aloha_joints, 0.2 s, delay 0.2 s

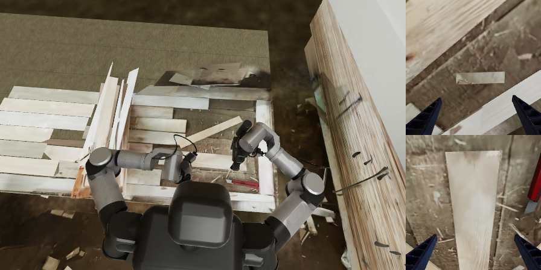R joints -68 -60 49 -99 -87 87 52, 388 -160 88, 0 12 -99, -100 -1 0, 101. L joints -72 53 -63 -130 73 90 32, 275 84 60, 12 -8 -99, -57 -82 0, 93. Camera 23 -27 1141, 42 2 -91, 9 -100 1
[-1.265, 0.922, -1.103, -2.261, 1.272, 1.572, 0.556, 0.90, -1.191, -1.050, 0.856, -1.733, -1.520, 1.526, 0.908, 0.98]

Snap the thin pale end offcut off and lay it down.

[-1.310, 1.024, -1.007, -2.266, 1.398, 1.593, 0.632, 0.91, -1.191, -1.050, 0.856, -1.733, -1.520, 1.526, 0.908, 0.98]
